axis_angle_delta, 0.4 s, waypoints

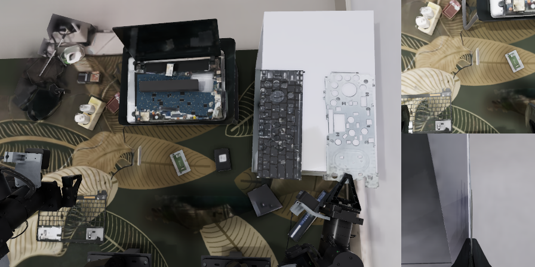R 275 -442 382, 97 -25 0, 0 0 100, 1. L 279 225 444, 43 -1 -90, -3 -100 -1, 98. Camera 282 -194 1091, 15 12 -98, 0 -99 -12

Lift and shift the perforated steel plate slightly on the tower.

right position: -0.1 -0.2 0.2; rotation: -0.48 -0.25 -0.84 1.1; gripper: 0.0
left position: 0.0 0.0 0.0
